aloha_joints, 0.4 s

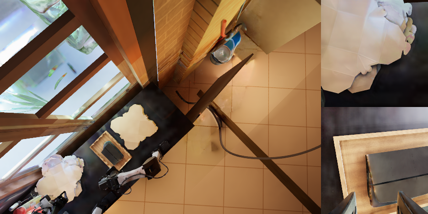R joints 69 94 82 -60 8 -22, 152 24 157, 24 24 -94, 97 -3 25, 39. L joints 12 77 97 -84 7 12, 273 353 293, 44 -2 -90, -2 -100 2, 98. Camera 188 -496 1382, 6 -6 -100, -68 -73 0
[0.217, 1.352, 1.695, -1.474, 0.114, 0.207, 1.00, 1.206, 1.641, 1.431, -1.039, 0.141, -0.389, 0.39]

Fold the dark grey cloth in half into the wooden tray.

[0.217, 1.352, 1.695, -1.474, 0.114, 0.207, 1.00, 1.203, 1.620, 1.452, -1.060, 0.160, -0.390, 0.40]
